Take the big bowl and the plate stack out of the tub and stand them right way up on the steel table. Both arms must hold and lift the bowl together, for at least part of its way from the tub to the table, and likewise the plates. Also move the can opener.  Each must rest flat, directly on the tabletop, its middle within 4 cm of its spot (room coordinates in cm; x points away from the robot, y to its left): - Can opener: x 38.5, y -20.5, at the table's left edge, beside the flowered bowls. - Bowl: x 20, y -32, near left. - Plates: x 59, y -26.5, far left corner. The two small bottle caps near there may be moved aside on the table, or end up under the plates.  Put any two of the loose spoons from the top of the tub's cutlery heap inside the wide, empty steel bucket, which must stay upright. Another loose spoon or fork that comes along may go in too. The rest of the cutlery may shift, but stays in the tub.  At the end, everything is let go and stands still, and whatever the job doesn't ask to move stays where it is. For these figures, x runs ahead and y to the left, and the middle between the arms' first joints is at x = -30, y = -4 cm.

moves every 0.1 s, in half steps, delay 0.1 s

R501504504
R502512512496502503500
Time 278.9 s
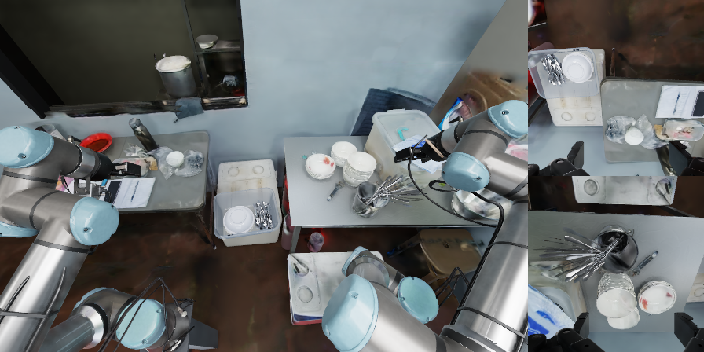C551 R617640378493589546400496494088 L388636360498587549400502492088

R502526528494506503500
R503546544489510506500
R500566565487516506500
R492588582483520509500
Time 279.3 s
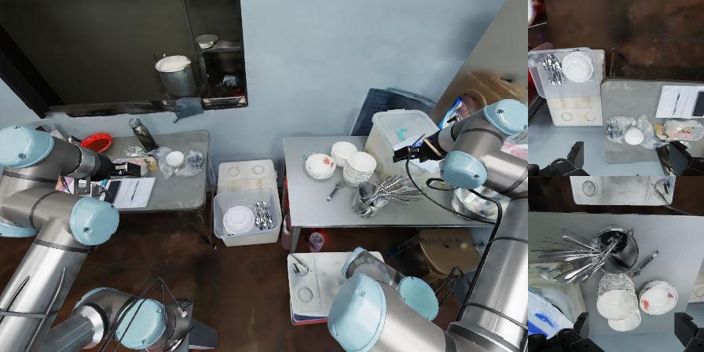C551 R618643381493590544400494496088 L388636360498587549400502492088

R483610600481524507500
R466632612479528507500
R447652621477532506500
R426672624478534503500
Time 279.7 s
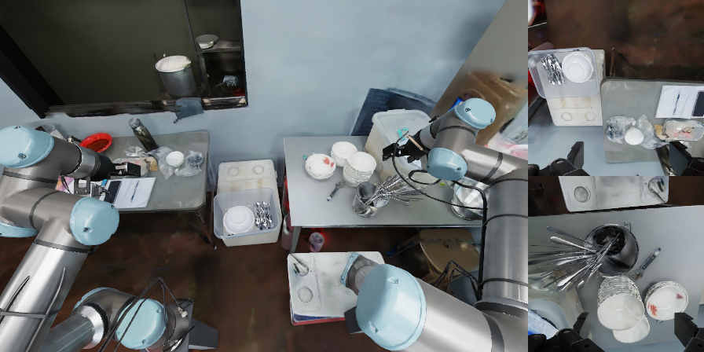C551 R616655392494593537401491506088 L388636360498587549400502492088

R405686621478536499500
R385698612481538497500
R367706599485538494500
R393658569489528496500
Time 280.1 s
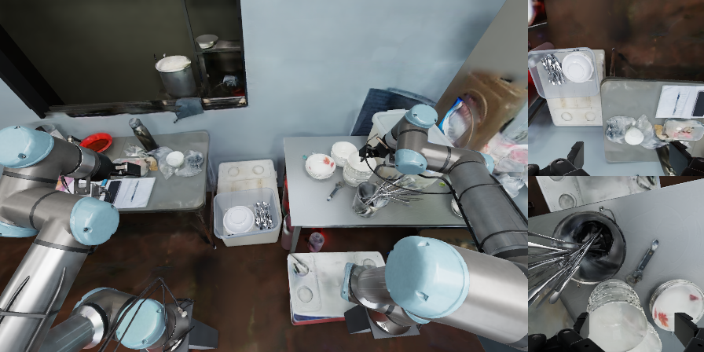C551 R606677407498596529403492522088 L388636360498587549400502492088

R383660556493528493500
R377658543495528493500
R368666534497528490500
R364668522499528490500
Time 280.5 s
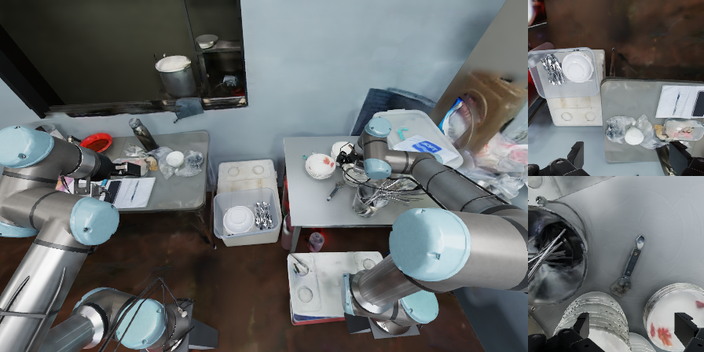C551 R592697415504597525406495534088 L388636360498587549400502492088

R368658512501526492500
R383640501501522492500
R402616494503518493500
R428584493501514496500
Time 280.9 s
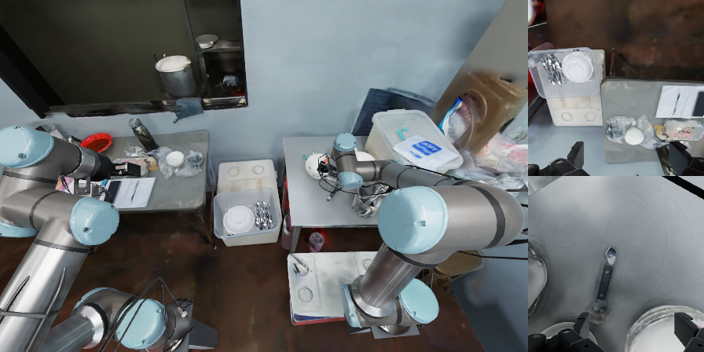C551 R576716417511597524410499544088 L388636360498587549400502492088

R454554493502508498500
R473532496
R488516498
R494508499
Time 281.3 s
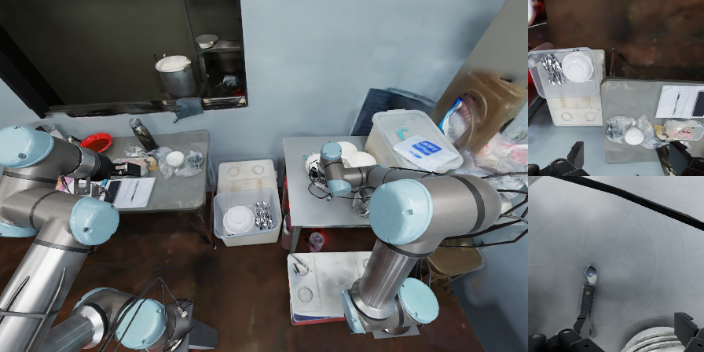C551 R569724416513596524412500548088 L388636360498587549400502492088

R498504498
hold
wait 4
R530528500500502500500
R586576493500504500500
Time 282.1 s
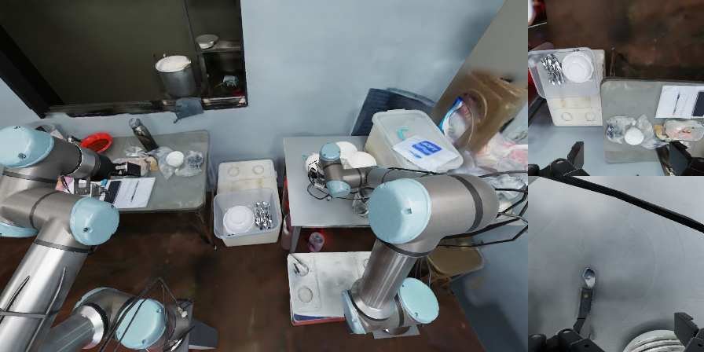C551 R569725416513596524413500548088 L388636360498587549400502492088

R613600487
R599586487
R571562487
R541534492
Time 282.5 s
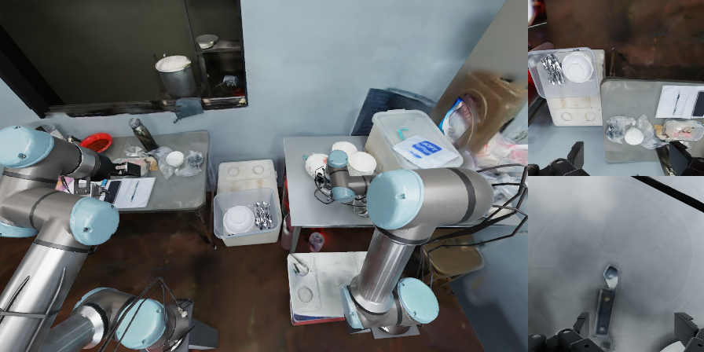C551 R580734415513596524413500550088 L388636360498587549400502492088

R521516495
R510508499
R506504499
hold
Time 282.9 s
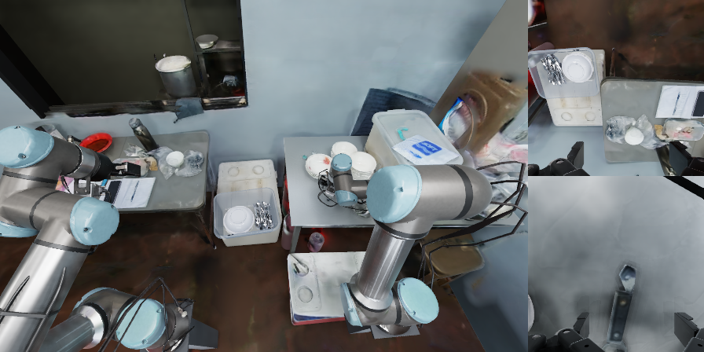C551 R583737414513596524413500550088 L388636360498587549400502492088

hold
hold
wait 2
R498500500500502500492
R498502500500502500492
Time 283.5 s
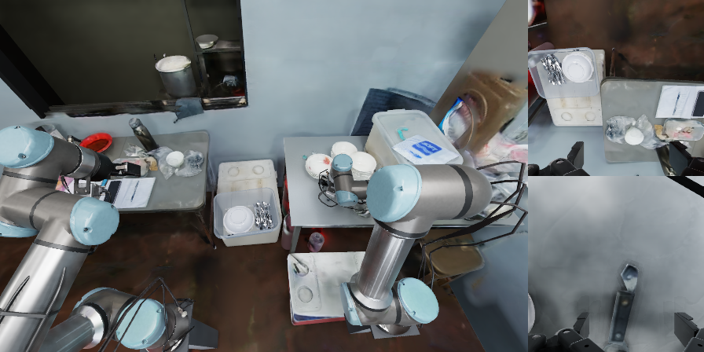C551 R584737414513596524413500550088 L388636360498587549400502492088

R498504500500502500492
R498506502
R498506502
R498506502
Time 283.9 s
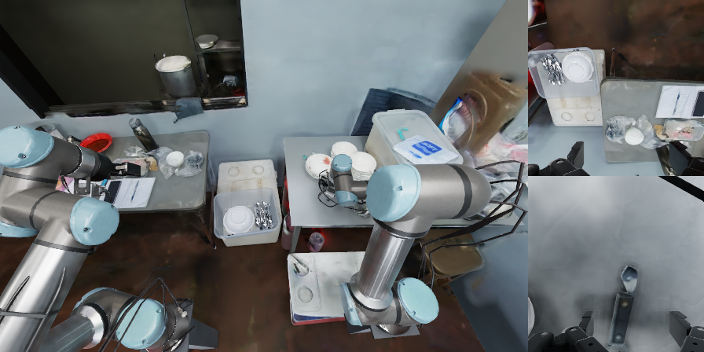C551 R583738414513596523414500551080 L388636360498587549400502492088

R498508502
R500508502
R500508502
R500508500
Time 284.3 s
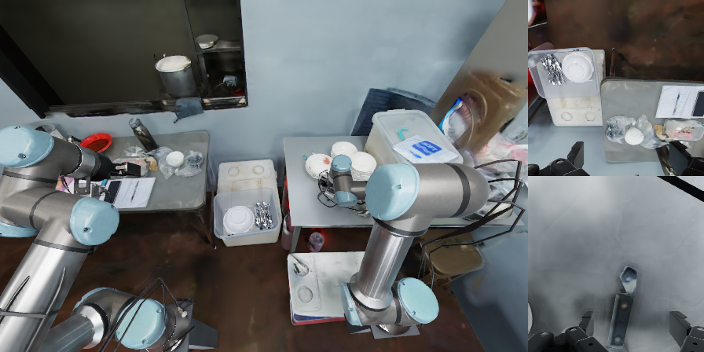C551 R583739414513596523414500551080 L388636360498587549400502492088

R500508500
R500508500
R500508500
R500508500
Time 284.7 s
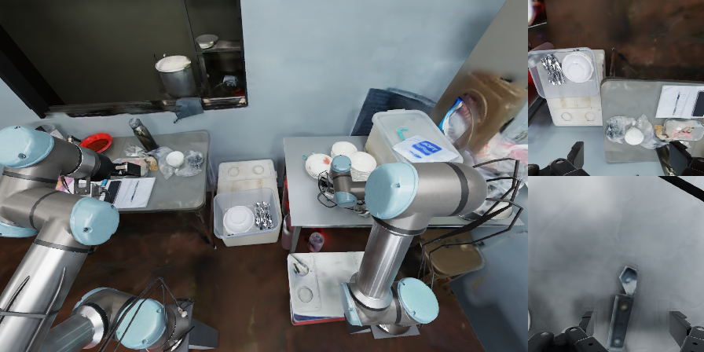C551 R583740414513596523414500551080 L388636360498587549400502492088

R500508498
R500510498
R500510498
R500510500
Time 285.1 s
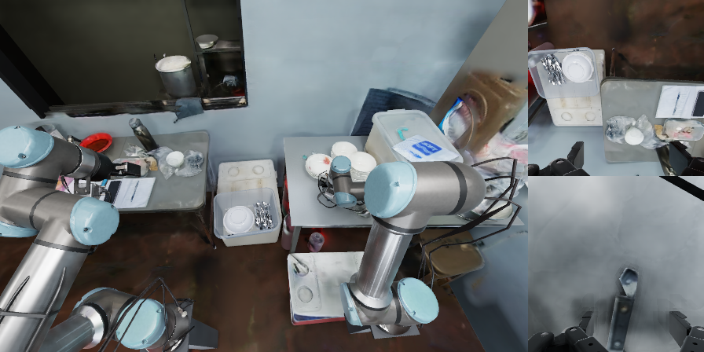C551 R583741414513596523414500551080 L388636360498587549400502492088

R500510500
R500508500
R500508500
R500508498
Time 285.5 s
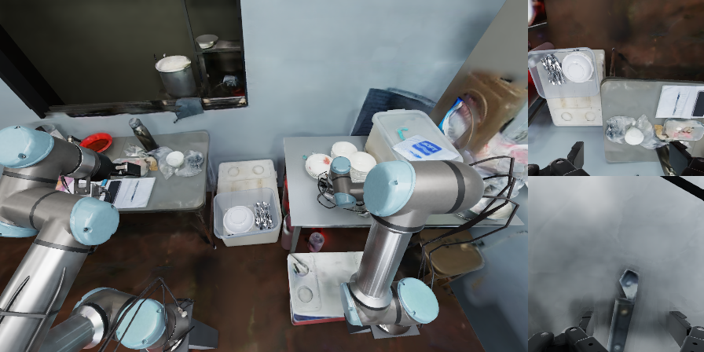C551 R583742414513596523414500551080 L388636360498587549400502492088

R500508498
R500508498
R500508500
R500510500
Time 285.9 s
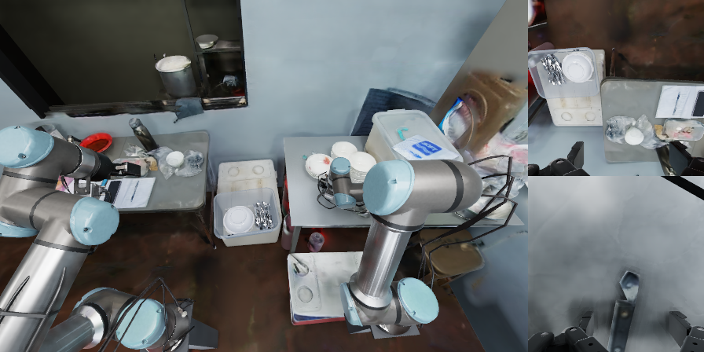C551 R583743414513596523414500551080 L388636360498587549400502492088

R500510500
R500510500
R500500500
hold
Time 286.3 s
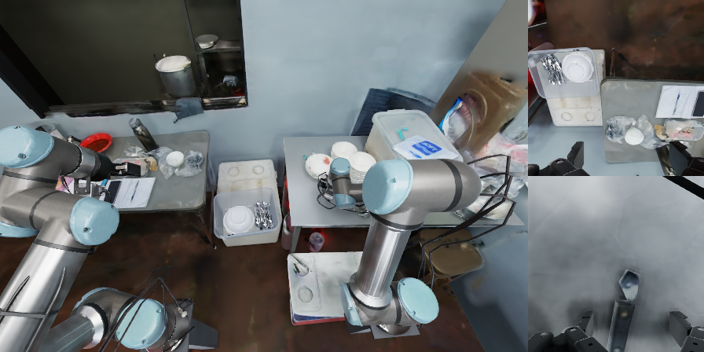C551 R583743415514596524414499551080 L388636360498587549400502492088

R500498500
R500496500
R500494500
R500494502
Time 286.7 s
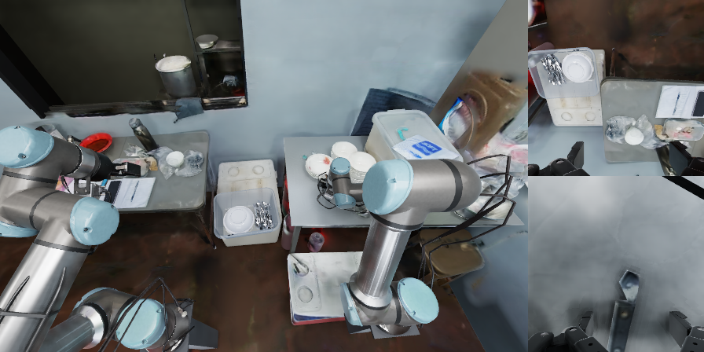C551 R583743414514596523414500551080 L388636360498587549400502492088

R500494502
R500488502
R500478500
R500472498
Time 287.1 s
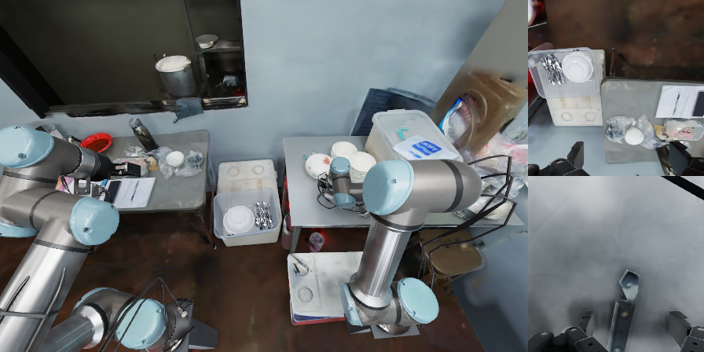C551 R583742414514596523414500551080 L388636360498587549400502492088

R500476498
R500482498
R500488500
R500492500
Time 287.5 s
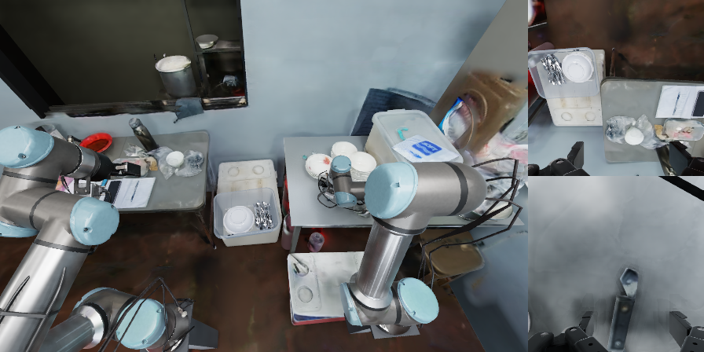C551 R583740414514596523414500551080 L388636360498587549400502492088

R500496502
hold
hold
hold
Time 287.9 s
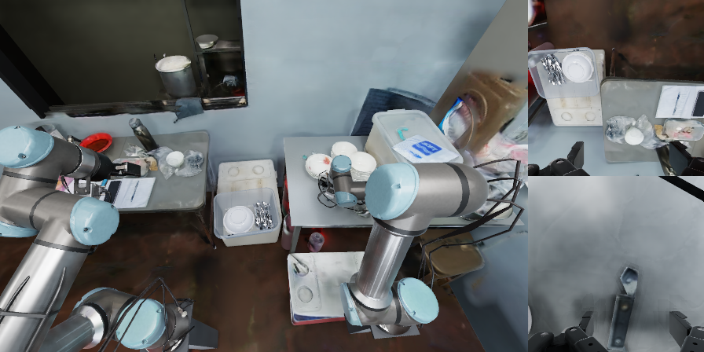C551 R583739414514596523414500551080 L388636360498587549400502492088

hold
R500500500500500500460
R500500500500500500460
R500500500500500500460
hold
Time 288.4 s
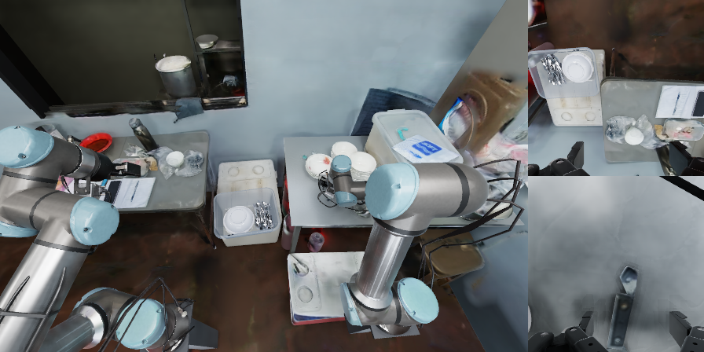C551 R583739414514596523414500551074 L388636360498587549400502492088

R500500500500500500460
R500500500500500500460
R500500500500500500460
R500500500500500500460
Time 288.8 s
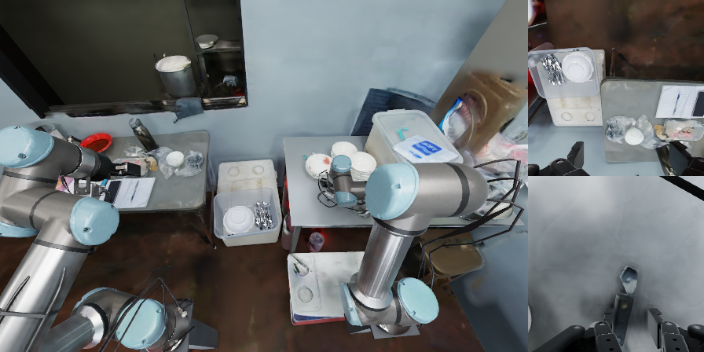C551 R583739414514596524414500551033 L388636360498587549400502492088

R500500500500500500468
R500502498500500498480
R500502498500500498482
R500502498500500498482
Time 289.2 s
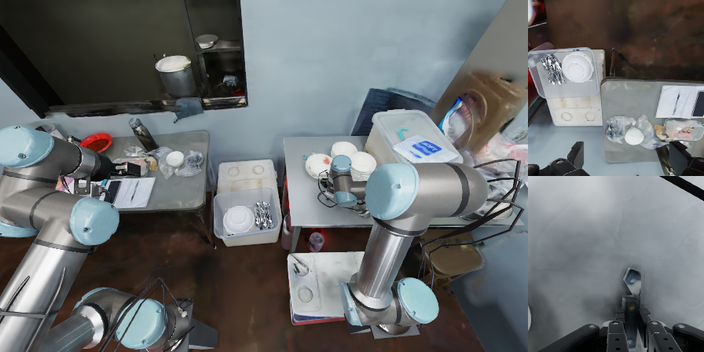C551 R583739414514596524414500551018 L388636360498587549400502492088

R500502498500500500482
hold
hold
hold
hold
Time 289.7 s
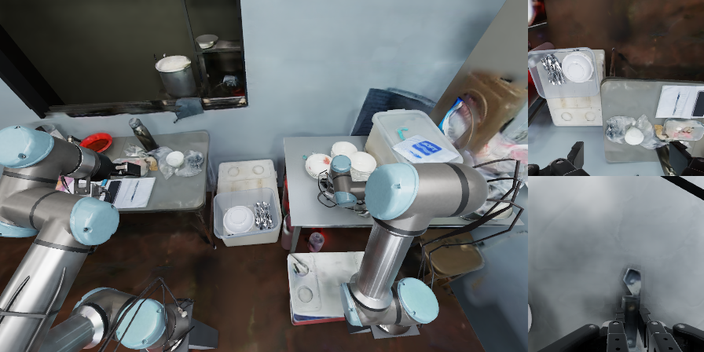C551 R583739414514596524414500551018 L388636360498587549400502492088

R497490490
R493478483
R483442468498498500490
R472408460500496500490
R457376456500492500490
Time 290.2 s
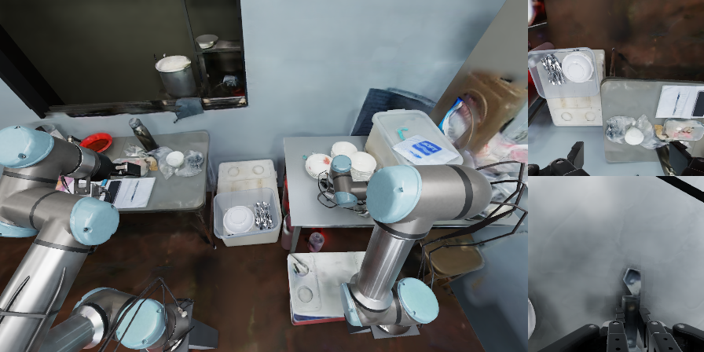C551 R583737412514596523414500550018 L388636360498587549400502492088

R445354454500488500490
R429352468500484500490
R417352484502480500490
R400358505502474500490
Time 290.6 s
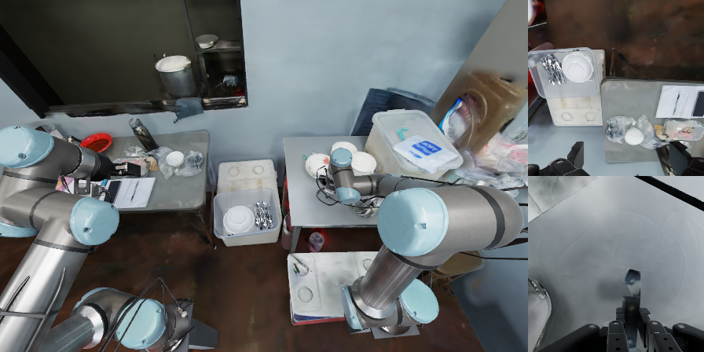C551 R575719407512596524411500546018 L388636360498587549400502492088

R386364519502468500490
R375370533502464500490
R401402527502470500490
R398406531500470500490
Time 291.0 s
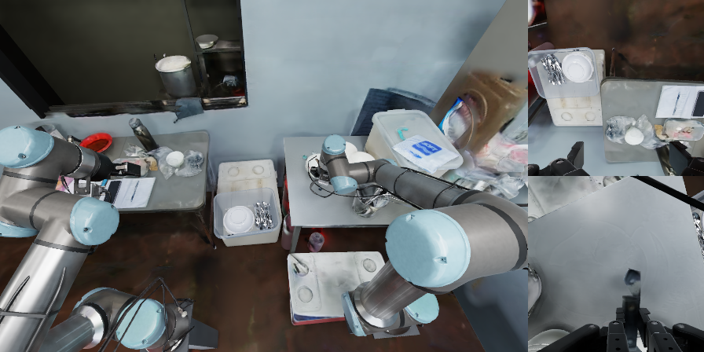C551 R563706409510596525407500536018 L388636360498587549400502492088

R402414535500470500490
R398416537500468500490
R410430536500472500490
R424442530500476500490
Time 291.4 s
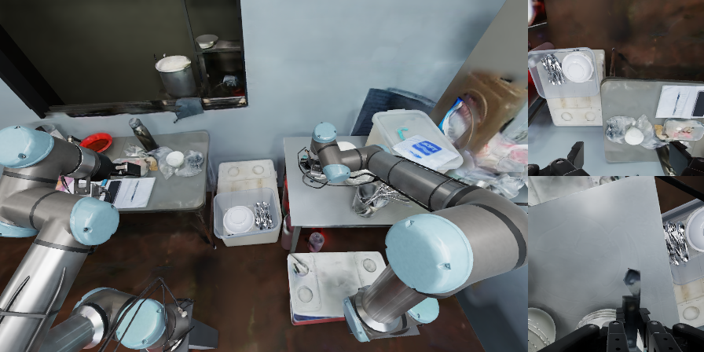C551 R551695413507596526403500523018 L388636360498587549400502492088

R449460522500484500490
R468474513500490500490
R483484509
R490490503
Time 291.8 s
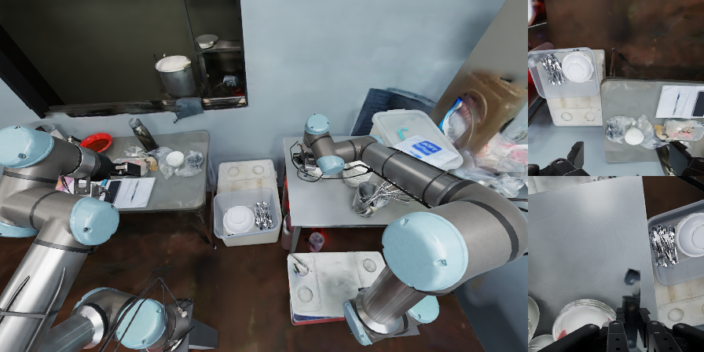C551 R544690416505596526401501515018 L388636360498587549400502492088

R496494503
R498496502
hold
hold
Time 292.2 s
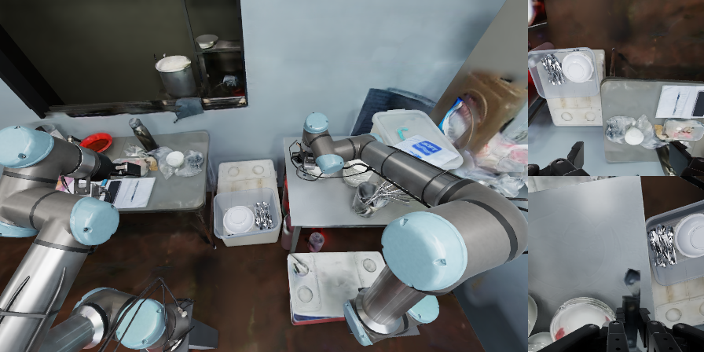C551 R543689416504596527401501515018 L388636360498587549400502492088

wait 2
R496518515
R487564550500494500490
R474632597500486500490
R466702637500478502490
R471678616500482502490
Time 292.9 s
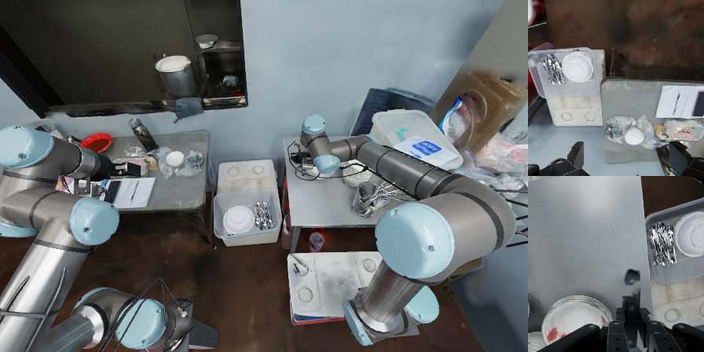C551 R542696421504596527401500512018 L388636360498587549400502492088

R471710620500480500490
R478714606502480500490
R483692588502482500490
R489644560502486500490
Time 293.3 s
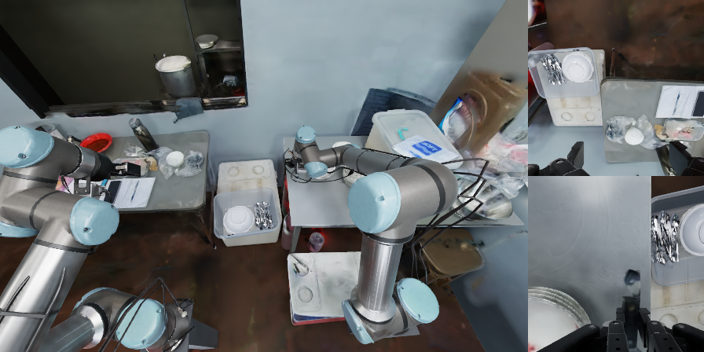C551 R538720436501596527400500504018 L388636360498587549400502492088

R493592535500492500490
R497550519
R500524510
R501510506
